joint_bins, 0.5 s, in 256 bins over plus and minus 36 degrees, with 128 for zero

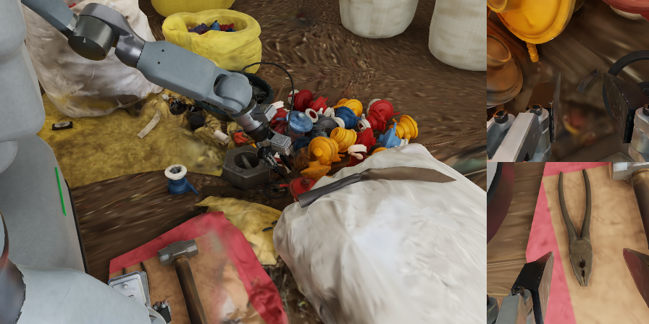R joints -79 8 -23 92 15 30 -22, 121 -302 145, 7 67 -73, 99 -11 0, 54. L joints 26 -86 15 -35 12 22 26, 622 9 44, 43 -29 -86, -84 -48 -26, 33. Camera 116 -747 836, 33 69 -64, 90 -44 -1

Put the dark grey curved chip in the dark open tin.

128 128 128 128 128 128 128 137 117 114 129 170 129 104 122 74
